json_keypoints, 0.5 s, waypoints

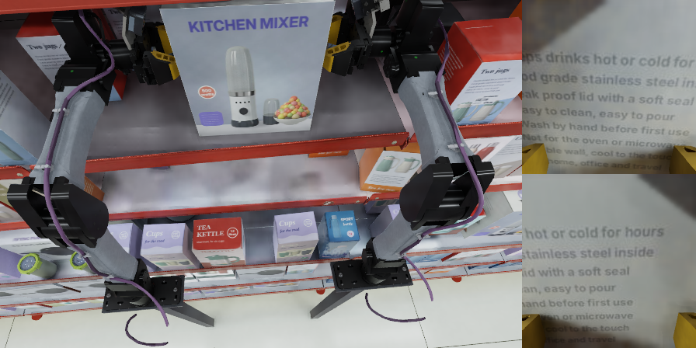R 356 -159 467, 6 100 0, 100 -6 -1, 68. L 365 113 463, -2 -100 0, -100 2 4, 66. Camera -155 -6 840, 51 -3 -86, -8 -100 -2
{"right": {"points": [349.4, -278.7, 466.2, 312.2, -156.3, 467.1, 400.5, -161.4, 466.2]}, "left": {"points": [366.9, 233.5, 463.9, 321.9, 114.2, 465.0, 408.0, 112.8, 461.8]}}

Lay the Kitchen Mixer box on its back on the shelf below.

{"right": {"points": [358.4, -243.2, 458.0, 312.9, -123.8, 460.7, 400.7, -122.6, 455.8]}, "left": {"points": [341.6, 220.9, 469.6, 291.1, 103.8, 470.5, 377.3, 98.5, 467.3]}}
